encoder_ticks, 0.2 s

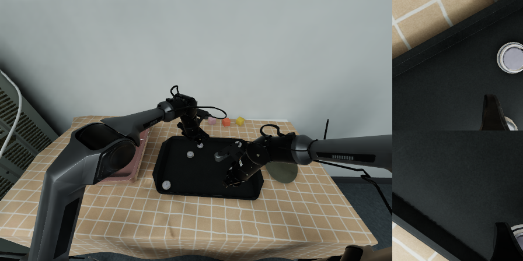R joints 33 96 -48 0 36 1, 255 -129 46, 15 10 -98, 56 -83 0, 26. L joints -31 130 -112 -1 60 0, 434 10 71, 21 -15 -97, -56 -83 1, 40. Camera -2 13 534, 73 -1 -68, -1 -100 0
2429,3138,1506,2047,2453,2055,26,1696,3529,778,2041,2735,2048,40

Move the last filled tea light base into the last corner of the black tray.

2390,3089,1549,2046,2460,2053,16,1691,3563,727,2046,2766,2042,42
